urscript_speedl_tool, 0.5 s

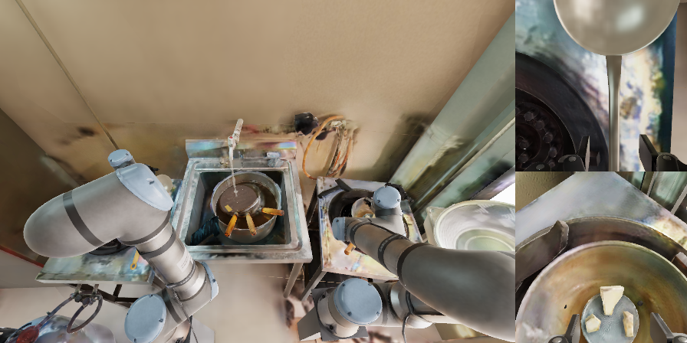R 534 859 498, 39 87 32, 63 0 -78, 65. L -509 881 562, 0 100 0, 100 0 -4, 47. Camera 951, 0 76 65, 100 1 0

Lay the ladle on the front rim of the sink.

speedl(in_tool([0.000, 0.000, 0.000, 0.00, 0.00, 0.00]), a=5) # right
rq_move(62) # right
speedl(in_tool([0.001, 0.001, 0.045, 0.00, 0.00, -0.01]), a=5) # left
rq_move(144) # left
